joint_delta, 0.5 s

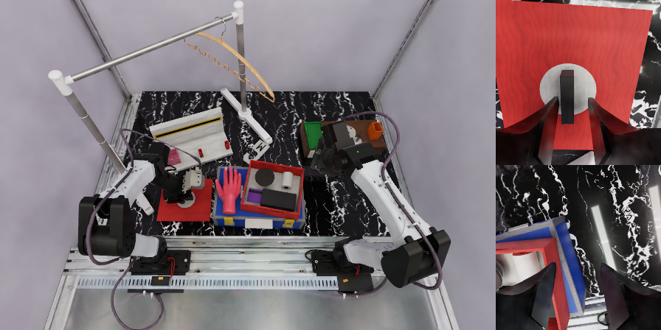R joints 19 70 66 -58 11 35, 259 -229 182, 51 -6 -86, -30 -95 -12, 49. L joints -3 81 47 -56 30 83, 215 244 54, 0 -50 -87, -100 -6 3, 31. Camera -171 12 947, 50 0 -86, 0 -100 0

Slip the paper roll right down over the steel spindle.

R599728726268410555501 L512479562427495515500
